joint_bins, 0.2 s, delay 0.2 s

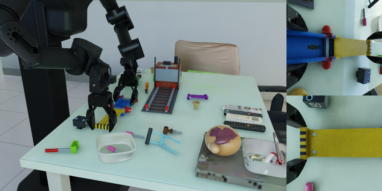R joints -1 -50 55 -123 46 58 66, 214 -234 27, -1 -2 -100, 100 3 -1, 68. L joints -7 50 -62 -104 5 11 -28, 204 48 19, 2 -70 -71, -100 -4 0, 68. Camera 648 -1114 556, -26 89 -37, 96 28 0

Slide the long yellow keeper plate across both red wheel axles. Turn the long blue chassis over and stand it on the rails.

126 131 131 128 131 131 131 66 128 128 128 128 128 128 128 66
